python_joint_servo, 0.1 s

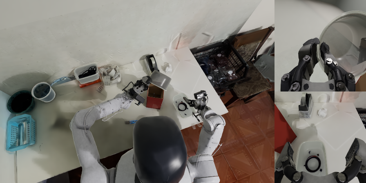R joints -87 -76 122 -127 -50 -28 60, 455 -352 188, 93 24 -28, 26 -97 1, 120. L joints 170 70 -146 -77 21 45 66, 507 -61 349, 26 -75 61, -28 -66 -70, 2. Camera 42 48 1188, 42 -3 -91, -9 -100 -1
right.servo_j([-1.516, -1.329, 2.127, -2.216, -0.866, -0.480, 1.043])
right.gripper.move(0.120)
left.servo_j([2.974, 1.226, -2.552, -1.350, 0.368, 0.792, 1.144])
left.gripper.move(0.002)

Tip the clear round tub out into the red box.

left.servo_j([2.990, 1.231, -2.553, -1.332, 0.365, 0.799, 1.164])
left.gripper.move(0.000)
